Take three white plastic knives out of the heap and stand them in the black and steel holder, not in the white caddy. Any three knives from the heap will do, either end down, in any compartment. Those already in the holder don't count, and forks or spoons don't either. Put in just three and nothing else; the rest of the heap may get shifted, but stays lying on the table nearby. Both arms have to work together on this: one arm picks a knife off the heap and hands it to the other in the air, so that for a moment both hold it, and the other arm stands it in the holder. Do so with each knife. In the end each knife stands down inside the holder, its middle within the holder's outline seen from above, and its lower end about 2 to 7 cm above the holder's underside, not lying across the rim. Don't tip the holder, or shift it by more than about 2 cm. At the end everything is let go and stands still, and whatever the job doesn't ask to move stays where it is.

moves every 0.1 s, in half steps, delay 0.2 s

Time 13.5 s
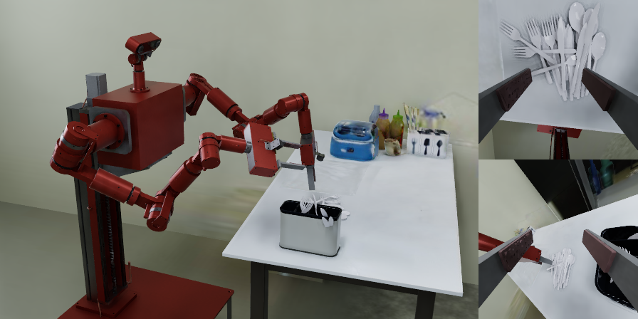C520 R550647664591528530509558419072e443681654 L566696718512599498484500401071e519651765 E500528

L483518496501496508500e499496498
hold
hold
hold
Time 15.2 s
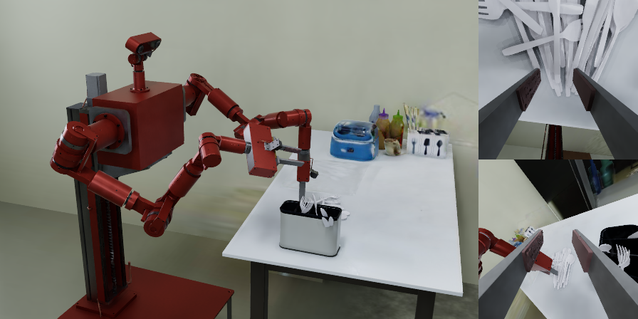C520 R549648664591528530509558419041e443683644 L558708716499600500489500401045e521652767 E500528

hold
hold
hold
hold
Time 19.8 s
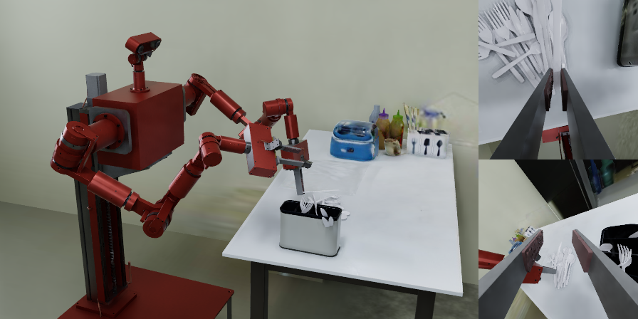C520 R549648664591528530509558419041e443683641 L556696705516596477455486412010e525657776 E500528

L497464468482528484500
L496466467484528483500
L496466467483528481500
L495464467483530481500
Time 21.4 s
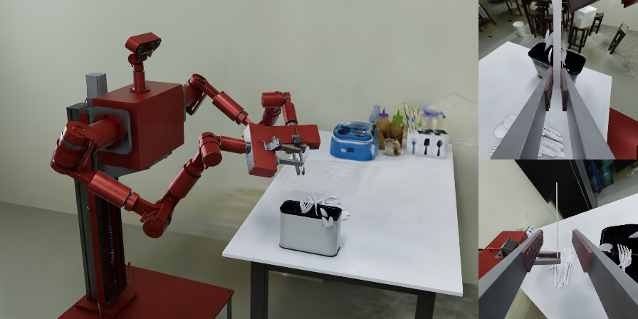C520 R549648664591528530509558419041e443683641 L552665676509558419401500489010e528662788 E500528

hold
hold
R510492498
R519482494
R520478491500502500500
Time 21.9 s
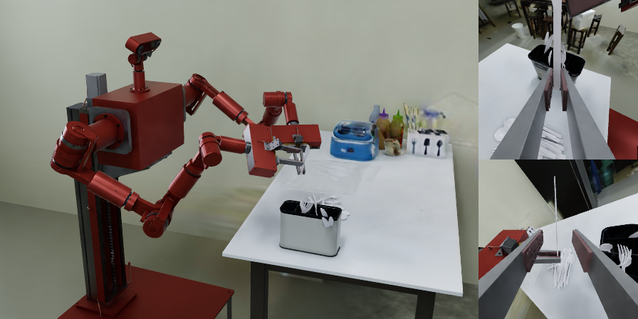C520 R550648664591528530509558419041e443682641 L552665675508557419401500490010e528662788 E500528

R520478491e515480465
R520478491499502498500e515480459
R521478489
R513490494499500498460
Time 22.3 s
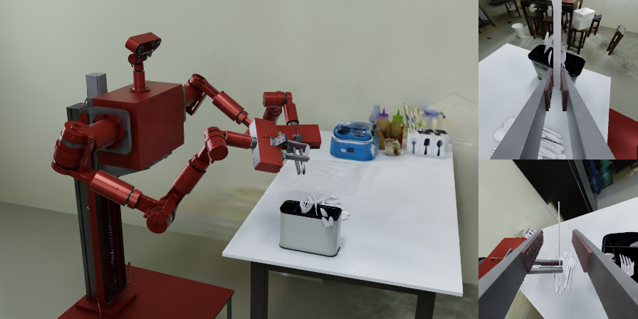C520 R554643663591528530508558419041e447678637 L552665675508557418401500490010e528662788 E500528

R502498499500500500460
R500500500500500500476
hold
hold
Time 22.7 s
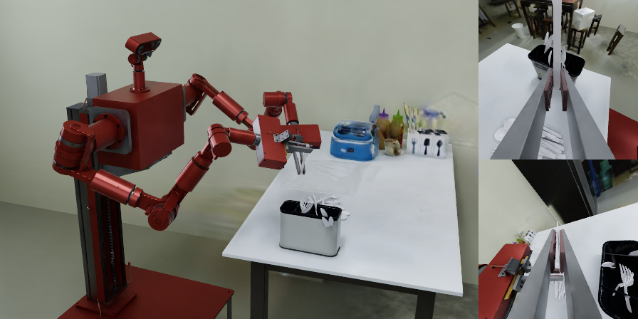C520 R556641662592527529509557418000e448676634 L552665675508557419401500490010e528662788 E500528

hold
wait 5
L500500500500500500511
L500500500500500500511
hold
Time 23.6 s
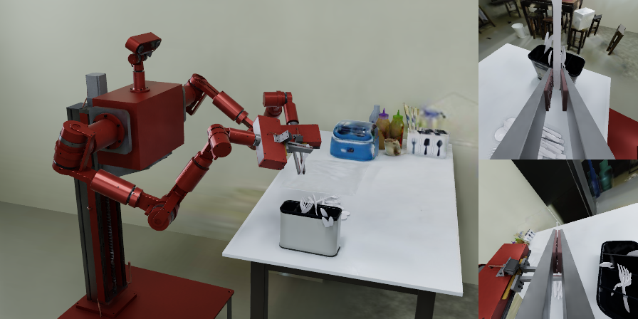C520 R556641661592527529509557418000e448676634 L552665675508557418401500490013e528662788 E500528

hold
hold
hold
L496478526500500500540
L493456549500500500540
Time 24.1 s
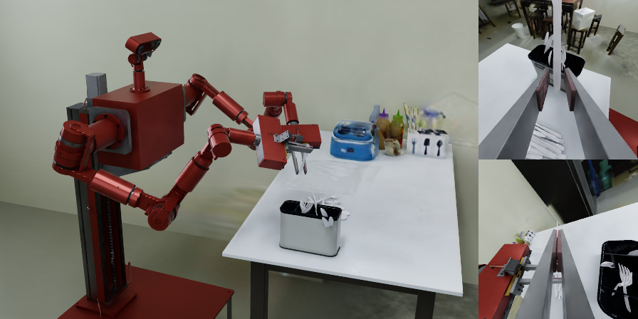C520 R556641661592527529509558419000e448676634 L552665675508557418401500490020e528661789 E500528

L498472531499500498534
L501494506500500500514
hold
hold
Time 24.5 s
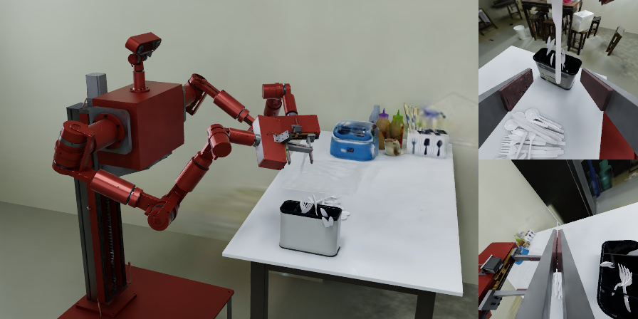C520 R556641661592527529509558419000e448676634 L551659681508557418401500490071e530660792 E500528

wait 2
L504502500500498500500e499500498
L519510498504492505500e500494491
L535520496509484511500e500486480
L546528495513476514500e499480472
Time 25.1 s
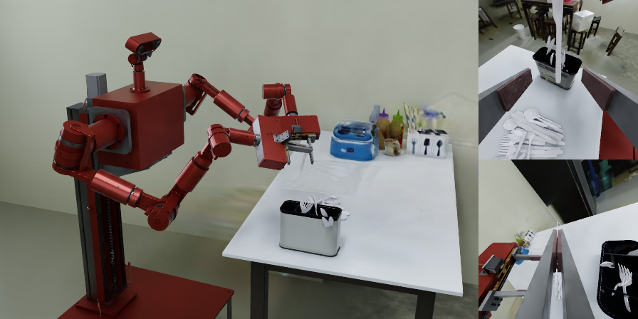C520 R556641661592527529509558419000e448676634 L553660682509558419401499488071e530659791 E500528

L554534498516470517500e498474466
L559540505518466521500e496468460
L559544509521462524500e494464457
L557546517523460523500e493458453
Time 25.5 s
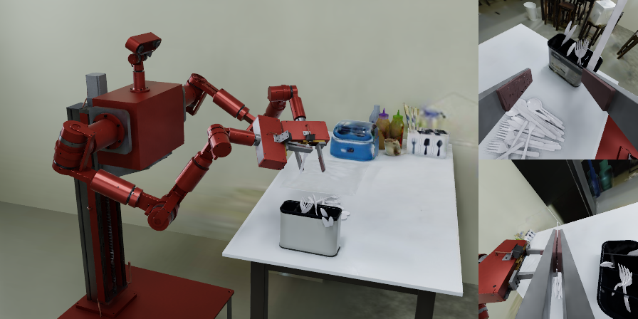C520 R556641661592527529509557418000e448676634 L563667681517568428406489468071e530655786 E500528

L550544524524458520500e489458455
L543546534526454519500e486456454
L535542540525454517500e485456454
L526536545526456515500e482456458
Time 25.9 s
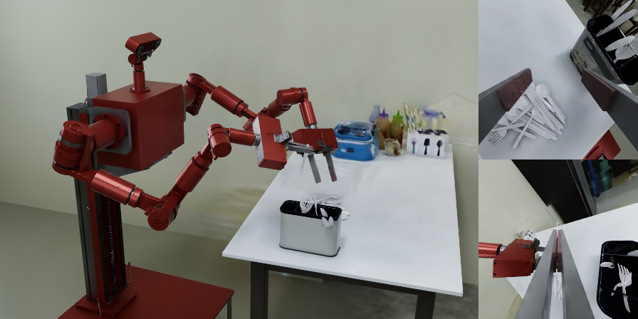C520 R556641661592527529509557418000e448676634 L577679687524585452428483433071e527645775 E500528

L517530549525460513500e481458460
L511522550522464510500e481464467
L505516548520466506500e484470472
L502510540517472504500e486474478
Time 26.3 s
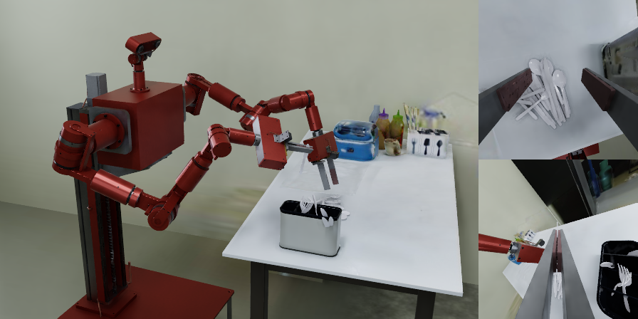C520 R556641661592527529509557418000e448676634 L581686697526593475451490413071e524638767 E500528

L499504529512482502500e489482485
L499502518507490501500e494490492
L501500506e497496497
hold
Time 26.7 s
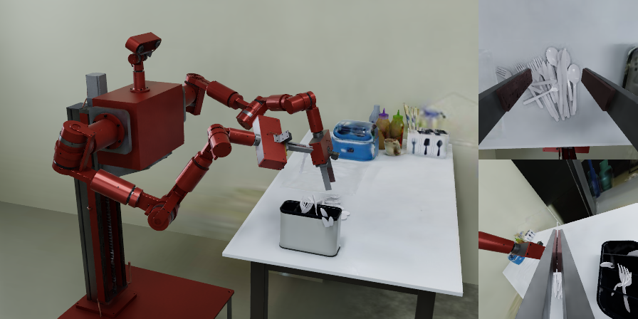C520 R556641661592527529509557418000e448676634 L581688705527596491469500405071e521633763 E500528

hold
hold
hold
hold
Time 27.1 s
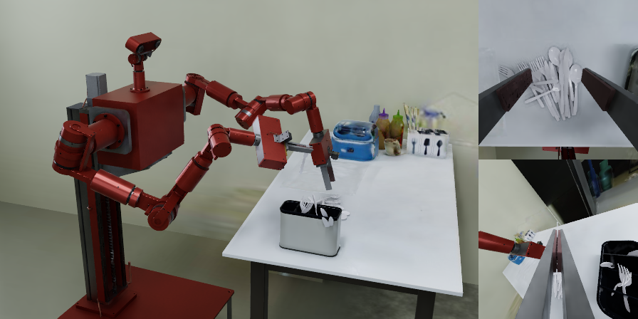C520 R556641661592527529509557418000e448676634 L582688705527596491470500405071e520633762 E500528

hold
L468526503502498510500e501520502
L396578510507496532500e500558504
L342606523514498546500e496584506
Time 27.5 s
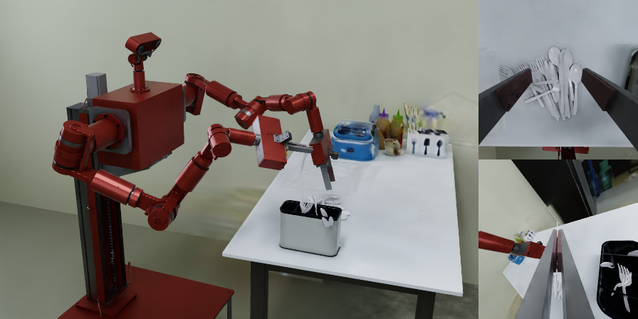C520 R556641661592527529509557418000e448676634 L579689705524597492470499405071e520636762 E500528

L370582526514500537500e493566505
L446534512506500515500e496528502
L493506503
hold
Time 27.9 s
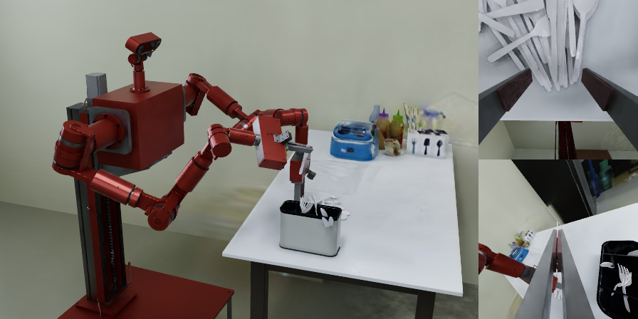C520 R556641661592527529509557418000e448676634 L554705709500600500471500404071e519646763 E500528

hold
hold
R493498488490500498500e500500485
R473494464466496491500e496500445
R453500442438492488500e487498405
